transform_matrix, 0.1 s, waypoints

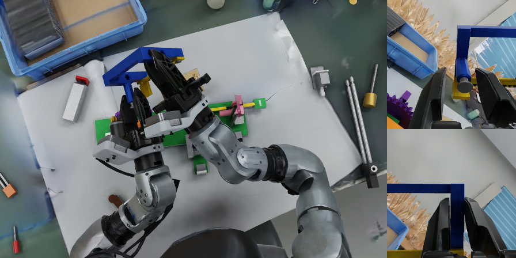R 368 4 306, 84 36 40, -7 -68 73, 14. L 345 59 216, 100 -3 6, -6 -68 73, 33. Camera 155 4 824, 17 -5 -98, -30 -95 0
right matrix: -0.534 -0.066 0.843 0.368 0.645 -0.677 0.356 0.004 0.547 0.733 0.404 0.306; gripper: 0.014
left matrix: -0.022 -0.063 0.998 0.345 0.735 -0.678 -0.027 0.059 0.678 0.732 0.062 0.216; gripper: 0.033

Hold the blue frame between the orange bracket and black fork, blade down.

right matrix: -0.530 -0.070 0.845 0.368 0.649 -0.675 0.351 0.004 0.546 0.735 0.403 0.306; gripper: 0.000
left matrix: -0.032 -0.071 0.997 0.347 0.734 -0.679 -0.025 0.061 0.678 0.731 0.074 0.218; gripper: 0.035
